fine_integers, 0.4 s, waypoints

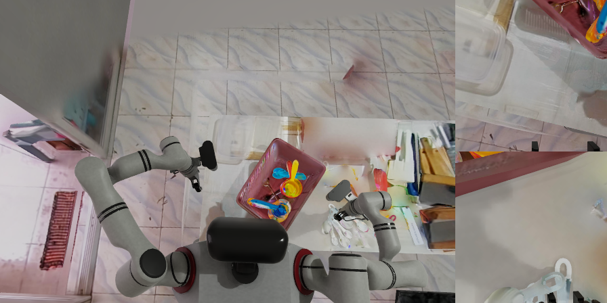R 196 -414 24, -1 0 -100, 68 -73 -1, 25. L 295 164 157, -3 -11 -99, -98 -21 5, 62. Camera 58 39 1249, 31 1 -95, 2 -100 0
19595,-41399,2354,-29220,-11458,123,2520,29502,16393,15686,23593,-19091,749,6227

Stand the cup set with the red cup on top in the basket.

20629,-42900,7693,-29747,-10737,16,6156,29510,16401,15683,23594,-19098,738,6240
